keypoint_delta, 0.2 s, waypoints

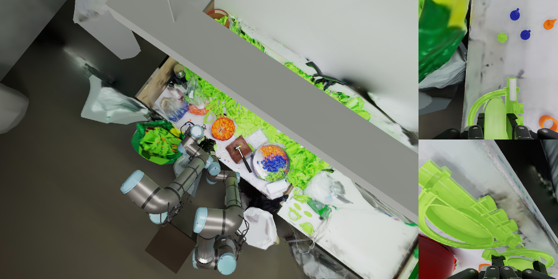R -30 1478 143, -21 67 71, -96 0 -28, 0. L -74 1475 152, -1 100 -1, 53 1 85, 29. Camera 1499, 0 100 9, 100 0 0

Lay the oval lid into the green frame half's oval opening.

R500500500496500498504500501 L500500500507500511493500489
